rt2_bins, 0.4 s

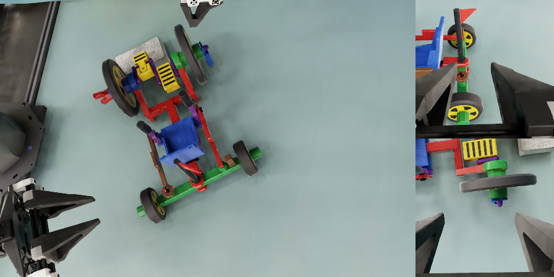R 172 10 208, -21 40 -89, 94 34 -6, 62. L -155 141 168, 44 -86 -25, -89 -45 1, 29. Camera -244 -205 707, 34 29 -89, 10 -96 -27

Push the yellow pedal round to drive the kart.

0 127 117 130 128 126 125 20 128 128 128 128 128 128 141
